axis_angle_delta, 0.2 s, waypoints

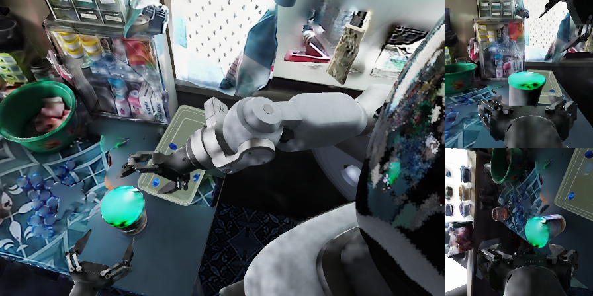R 341 219 252, 23 73 -64, -20 -61 -77, 102. L 312 313 127, 83 -52 -21, -53 -85 0, 102. Camera -10 168 873, 50 -20 -84, -36 -93 0

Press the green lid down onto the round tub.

done
